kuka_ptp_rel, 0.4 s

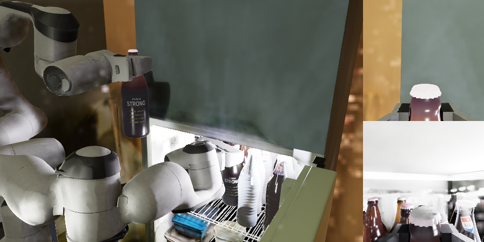R joints 103 -86 -98 -114 163 149 155, 701 -182 269, 99 14 2, 14 -99 0, 28. L joints -35 -20 -29 -128 83 85 -65, 352 -127 594, 82 57 8, 57 -82 0, 29. Camera 84 -994 684, 43 85 -31, 89 -45 0

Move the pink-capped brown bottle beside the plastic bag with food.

R: PTP_REL {A1 0.00, A2 0.21, A3 -0.18, A4 -0.09, A5 0.02, A6 -0.10, A7 0.22}
R: GRIP(0.0)
L: GRIP(0.0)
